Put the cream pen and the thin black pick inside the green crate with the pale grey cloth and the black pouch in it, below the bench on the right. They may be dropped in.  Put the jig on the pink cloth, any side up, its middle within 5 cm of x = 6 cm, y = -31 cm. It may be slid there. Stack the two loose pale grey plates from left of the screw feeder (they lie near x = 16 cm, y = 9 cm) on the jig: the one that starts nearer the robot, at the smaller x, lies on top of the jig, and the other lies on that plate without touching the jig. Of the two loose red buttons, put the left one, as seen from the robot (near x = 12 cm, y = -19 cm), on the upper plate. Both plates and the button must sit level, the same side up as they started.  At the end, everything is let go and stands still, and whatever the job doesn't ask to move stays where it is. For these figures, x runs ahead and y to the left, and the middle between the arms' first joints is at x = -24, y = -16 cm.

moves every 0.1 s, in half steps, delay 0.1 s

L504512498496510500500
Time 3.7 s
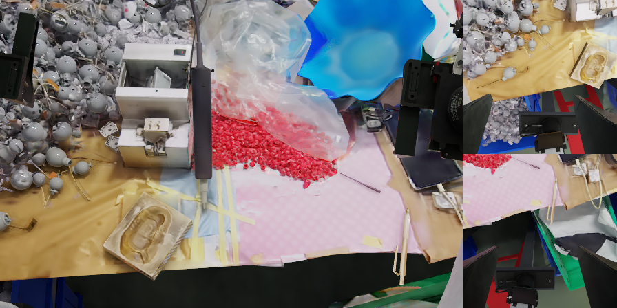C560 R562625329510587547598498483087 L426625352507589545598501482087

L506524494494520502500
L512542491490534500500
L515548489492546500500
L519550487494552498460
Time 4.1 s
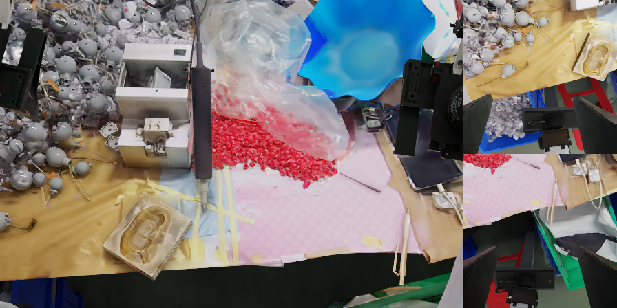C560 R562625329510587547598498483087 L427631350510592538597500474087

L521546483496556496460
L521542481500558494477
L521542483502560492500
L521542483504560490500
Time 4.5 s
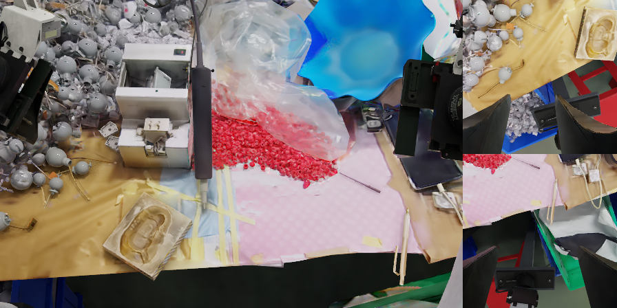C560 R562625329510587547598498483087 L429642347520595526587495451047

L521542485505560488500
L521540487507560486500
L521536489507560484500
L524534491509560480500
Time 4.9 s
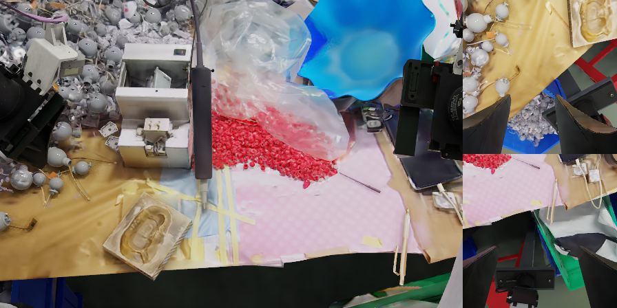C560 R562625329510587547598498483087 L431650344529594516572489432047

L526534493511558477500
L530538495513558475500
L534538494513558473500
L538538494515556471500
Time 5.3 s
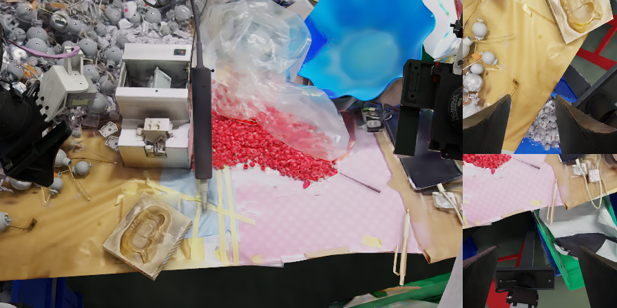C560 R562625329510587547598498483087 L433658341540592506550484415047

L538540496514554469500
L540542494514554467500
L542544496516552465500
L544544498518550465500
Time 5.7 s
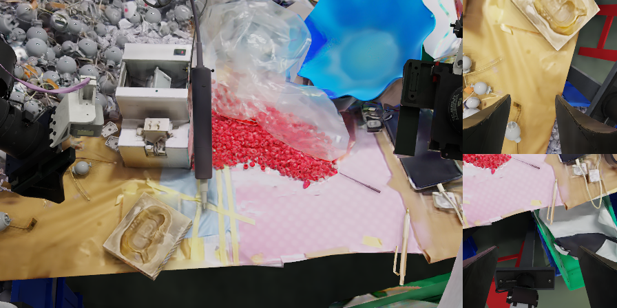C560 R562625329510587547598498483087 L438666337552585495521481404047

L544542498520546463500
L542540500520540465500
L538538500520534467500
L534534504519528471500
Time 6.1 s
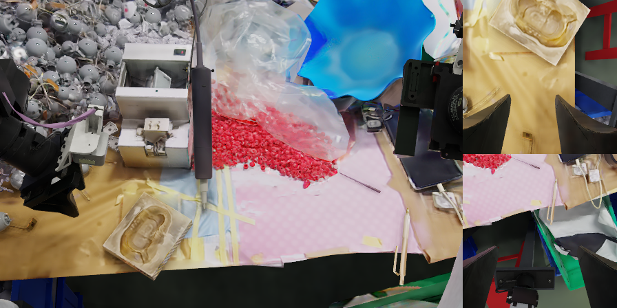C560 R562625329510587547598498483087 L443675336562577487497486401047

L530530505517524473500
L526526507513518477500
L524526507511514479500
L520524509509510482500
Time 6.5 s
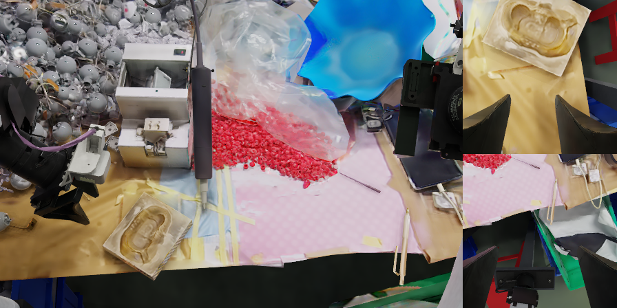C560 R562625329510587547598498483087 L446681335567572484485492401047

L518522509507508484500
L516518509507506486500
L514516507507504488500
L512508505505504490500
